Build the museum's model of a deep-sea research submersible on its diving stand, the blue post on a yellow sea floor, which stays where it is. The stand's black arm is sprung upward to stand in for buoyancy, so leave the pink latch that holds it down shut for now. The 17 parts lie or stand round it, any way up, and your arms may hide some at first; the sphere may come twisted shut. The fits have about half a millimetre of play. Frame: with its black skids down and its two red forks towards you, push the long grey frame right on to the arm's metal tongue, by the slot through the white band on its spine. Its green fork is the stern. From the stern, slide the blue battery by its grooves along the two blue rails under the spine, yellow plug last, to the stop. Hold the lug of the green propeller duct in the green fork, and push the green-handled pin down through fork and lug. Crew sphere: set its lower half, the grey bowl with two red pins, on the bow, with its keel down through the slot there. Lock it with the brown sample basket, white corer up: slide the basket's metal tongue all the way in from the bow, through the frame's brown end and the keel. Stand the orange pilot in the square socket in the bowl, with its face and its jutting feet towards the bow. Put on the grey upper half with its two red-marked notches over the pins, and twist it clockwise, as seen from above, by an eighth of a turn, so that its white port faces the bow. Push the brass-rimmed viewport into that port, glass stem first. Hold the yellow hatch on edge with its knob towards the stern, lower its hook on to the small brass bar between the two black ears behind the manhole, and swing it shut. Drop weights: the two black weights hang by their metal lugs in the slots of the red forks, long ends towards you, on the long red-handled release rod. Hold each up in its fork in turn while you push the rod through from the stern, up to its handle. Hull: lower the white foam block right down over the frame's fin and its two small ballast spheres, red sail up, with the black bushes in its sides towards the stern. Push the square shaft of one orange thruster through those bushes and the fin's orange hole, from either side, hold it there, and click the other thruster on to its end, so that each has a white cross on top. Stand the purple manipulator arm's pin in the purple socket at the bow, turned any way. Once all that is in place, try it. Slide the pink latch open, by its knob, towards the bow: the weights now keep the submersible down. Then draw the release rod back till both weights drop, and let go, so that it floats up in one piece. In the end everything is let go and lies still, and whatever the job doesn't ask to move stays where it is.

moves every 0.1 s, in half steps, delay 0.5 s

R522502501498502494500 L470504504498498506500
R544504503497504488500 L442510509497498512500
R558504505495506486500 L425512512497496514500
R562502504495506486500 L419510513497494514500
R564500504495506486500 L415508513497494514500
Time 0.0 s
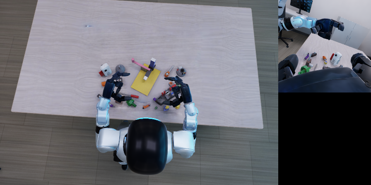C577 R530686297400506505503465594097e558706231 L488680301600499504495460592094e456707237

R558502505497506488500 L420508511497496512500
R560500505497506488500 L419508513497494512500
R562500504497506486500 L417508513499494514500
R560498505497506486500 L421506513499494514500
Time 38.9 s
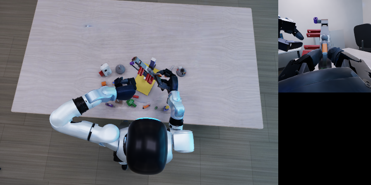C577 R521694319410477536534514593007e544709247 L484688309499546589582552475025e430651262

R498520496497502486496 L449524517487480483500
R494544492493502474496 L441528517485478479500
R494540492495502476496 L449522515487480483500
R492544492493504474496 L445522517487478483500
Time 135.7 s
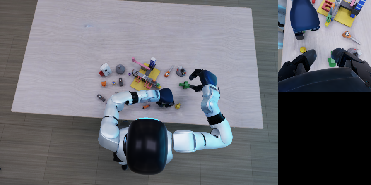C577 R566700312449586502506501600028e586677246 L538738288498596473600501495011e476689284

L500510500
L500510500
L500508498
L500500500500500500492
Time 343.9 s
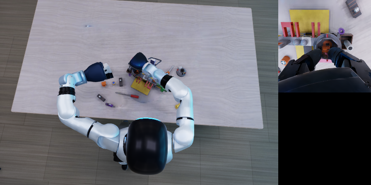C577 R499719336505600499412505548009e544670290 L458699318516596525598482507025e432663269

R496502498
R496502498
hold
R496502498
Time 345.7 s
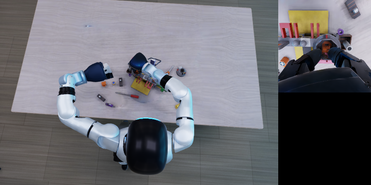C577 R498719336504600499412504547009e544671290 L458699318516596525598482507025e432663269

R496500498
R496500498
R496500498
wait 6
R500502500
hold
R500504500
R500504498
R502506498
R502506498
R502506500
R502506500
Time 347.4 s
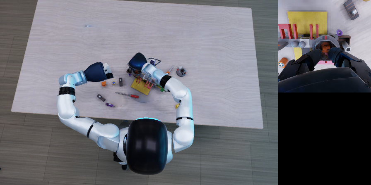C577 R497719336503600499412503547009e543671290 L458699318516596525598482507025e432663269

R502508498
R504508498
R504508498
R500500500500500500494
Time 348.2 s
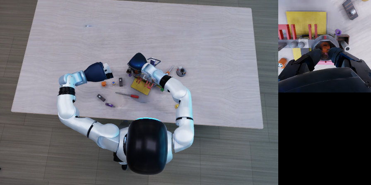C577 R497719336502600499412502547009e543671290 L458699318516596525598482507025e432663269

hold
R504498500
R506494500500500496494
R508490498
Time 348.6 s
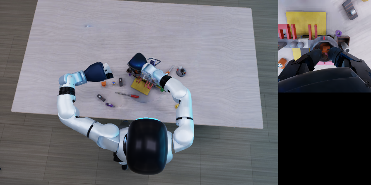C577 R497720336502600499412502547009e543671290 L458699318516596525598482507025e432663269

R510488499
R508492502
R506496504
R500498504
hold
R500500504
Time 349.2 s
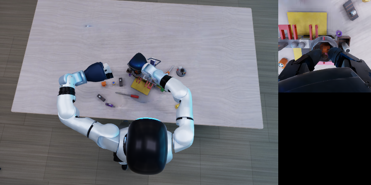C577 R498719335503600498412503547009e544671290 L458699318516596525598482507025e432663269

hold
hold
hold
hold
hold
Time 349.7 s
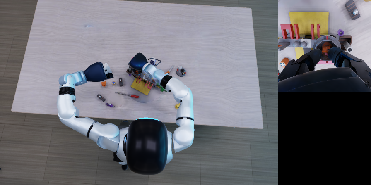C577 R498719335503600498412504547009e544671290 L458699318516596525598482507025e432663269

R500502500502500498494
R500504500
hold
R500504500
R502504500
R502504500
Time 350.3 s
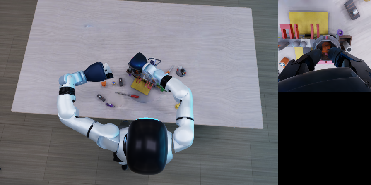C577 R498719336503600498412504547009e544671290 L458699318516596525598482507025e432663269

R502506500
R502506500
R502508498
R504508498
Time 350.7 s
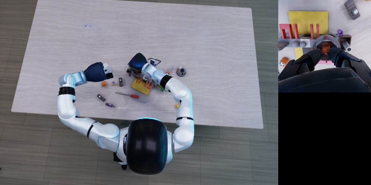C577 R498719336504600499412504547009e544671290 L458699318516596525598482507025e432663269

R504508498
R504508498
R504508498
R504510498
R504510498
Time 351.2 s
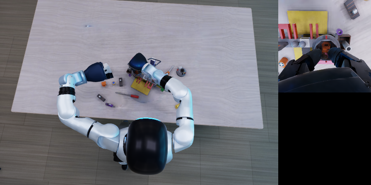C577 R498719336503600500412503547009e544671290 L458699318516596525598482507025e432663269

R504510498
R500500500500500500494
hold
hold
hold
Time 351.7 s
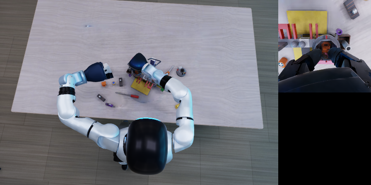C577 R498719336503600500412503547009e544671290 L458699318516596525598482507025e432663269

R502498498
R502494498
R502492498498502498494
R502490498496502498494
R502494500
R500494502
R500496502
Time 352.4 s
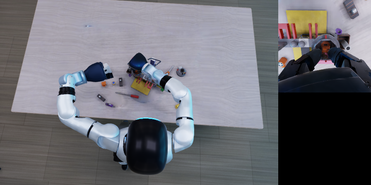C577 R498719336503600500412502547009e544671290 L458699318516596525598482507025e432663269

R498498500
hold
R498500500
hold
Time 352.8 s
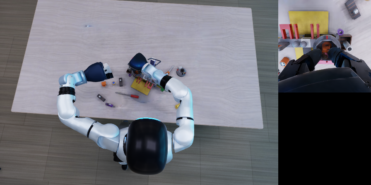C577 R498719336504600499412504547009e544671290 L458699318516596525598482507025e432663269

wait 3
R496494500
R496490500
R496492500
R498494502
R500496504
R498498502
hold
R498500502
hold
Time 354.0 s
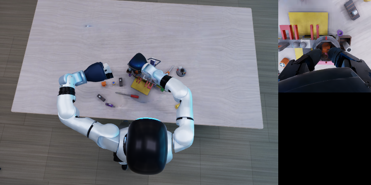C577 R498719335504600498412504548009e544671290 L458699318516596525598482507025e432663269

hold
hold
hold
hold
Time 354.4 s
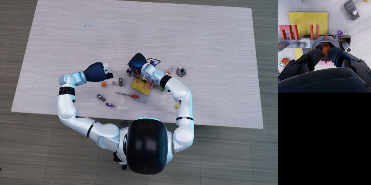C577 R497719336504600498412504547009e544671290 L458699318516596525598482507025e432663269

R502500500
R502502500
hold
R502504500
R502504500
R502504500
R502506500
R502506498
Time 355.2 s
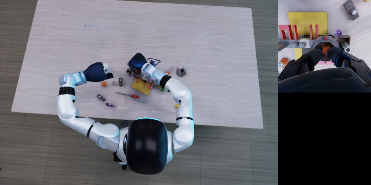C577 R497719336503600498412504547009e543671290 L458699318516596525598482507025e432663269

R502506498
R502506498
R504506500
R502508498
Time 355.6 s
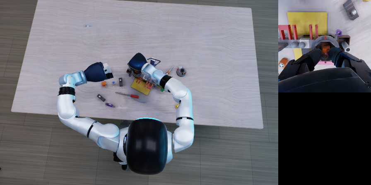C577 R497719336503600499412503548009e543671290 L458699318516596525598482507025e432663269

R502508498
R504508498
R504508498
R504508498
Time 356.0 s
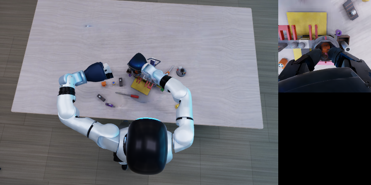C577 R497719336502600499412503548009e543671290 L458699318516596525598482507025e432663269

R504504500
R504504500
R504504498
R504504498
R504504500
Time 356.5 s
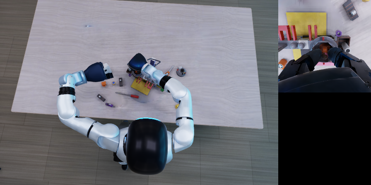C577 R497720336502600499412503548009e543672290 L458699318516596525598482507025e432663269

R506504502
R506504500
R504504498
R504504498
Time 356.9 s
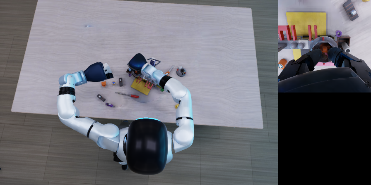C577 R497720336502600499412503548009e543672290 L458699318516596525598482507025e432663269

R506504502
R506504502
R506504502
R504504498
R504504498
R504504498
R506504502
R506504502
R506504500
R504504498
R504504500
R506504502
R504504500
R504504498500498498518
R504504500500498498518
R504504498500498498514
R504502502500500498509
R502502500500500498507
R504502500500502498506
R502502500500500498505
R504502500500500498505
R504502500500500498505
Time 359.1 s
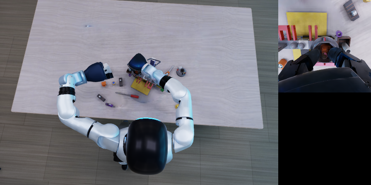C577 R497720336503600498412503547015e543672290 L458699318516596525598482507025e432663269

R502502498500500498505
R504502500500500498505
R504502502500500498505
R504502500
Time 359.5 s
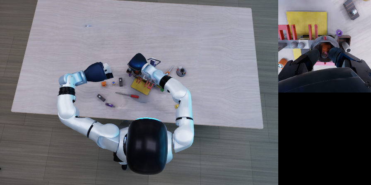C577 R497720336503600499412503547016e543672290 L458699318516596525598482507025e432663269

hold
hold
R504502502
R506502502
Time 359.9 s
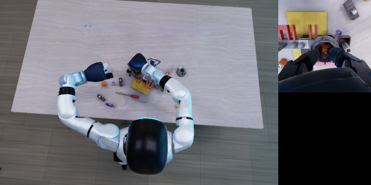C577 R497720336503600498412503547016e543672290 L458699318516596525598482507025e432663269

R504502502
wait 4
R502484498
R502466498
R512450499502508504500
R516444499503514512500
R526454497503526518500
R528462496503532524500
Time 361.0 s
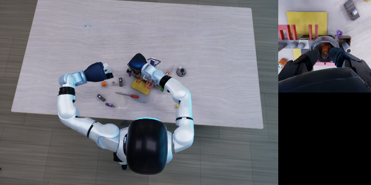C577 R498720336504600498412504547016e544671290 L458699318516596525598482507025e432663269

R532470494504536528506
R536474496504536528506
R536476496504536528506
R536476498506536528506
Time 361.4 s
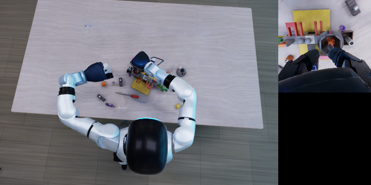C577 R503713336501600499416501554016e550669290 L458699318516596525598482507025e432663269

R536480496506536528507
R540482500506538528506
R542484500506538528507
R544486501505538526507
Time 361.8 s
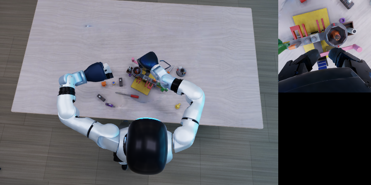C577 R509710335487599501430490571017e559669287 L458699318516596525598482507025e432663269

R542488500505538526507
R542490502507538526507
R544492499507538526507
R546494501507538526506
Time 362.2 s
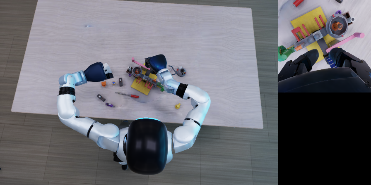C577 R517710334473596507450480584019e565673283 L458699318516596525598482507025e432663269

R548492501507538526507
R548494503507538526506
R548496501507538526507
R548496501507538526507
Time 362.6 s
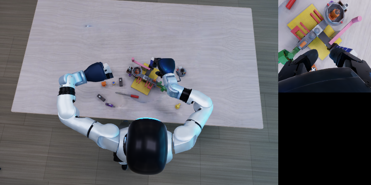C577 R525711333463592516475474593022e569677278 L458699318516596525598482507025e432663269

R546496501507538526507
R544498501507538526507
R546500501507538524507
R548504501505538524506
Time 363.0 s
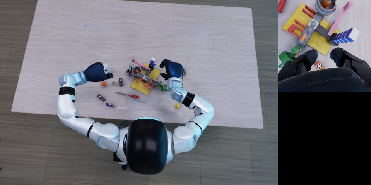C577 R534713332455585527501471596024e572683273 L458699318516596525598482507025e432663269

R550506501505538524507
R550510499505538524507
R550512497505538524506
R550514499507538524505
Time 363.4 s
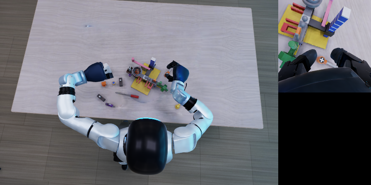C577 R542715332451578539527471592026e573689267 L458699318516596525598482507025e432663269

R550518499507538524505
R550520499505536524505
R550524497505536524505
R550526497505538524505
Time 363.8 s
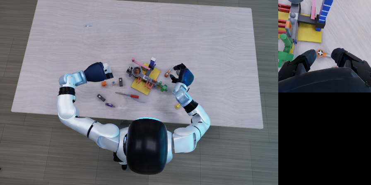C577 R550718331451571551551475582028e571694263 L458699318516596525598482507025e432663269

R550532495505538524505
R548532497505536522505
R536520496503524514505
R528518496503522514500
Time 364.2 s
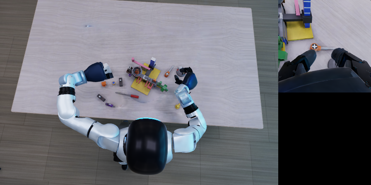C577 R558723331455563563571483568028e569698259 L458699318516596525598482507025e432663269

R524520497503522514500
R522522497503522514500
R516514497502514508500
R510510501502508504500
